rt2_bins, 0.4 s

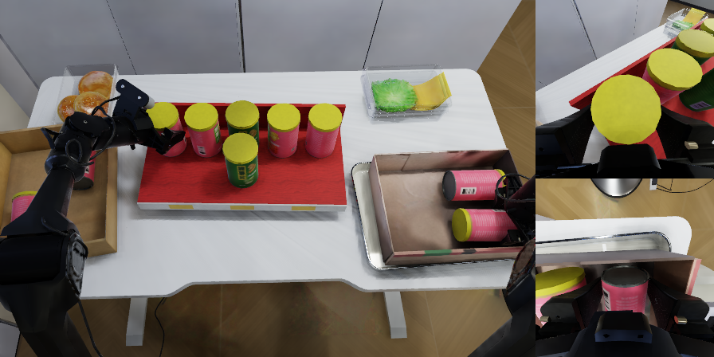R 330 -495 42, -3 -2 -100, -100 0 3, 68. L 517 230 128, 59 -45 -67, -60 -80 0, 80. Camera -7 1 846, 48 1 -88, 1 -100 0

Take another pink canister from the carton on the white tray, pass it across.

0 128 128 161 116 108 129 95 110 142 158 128 127 128 46
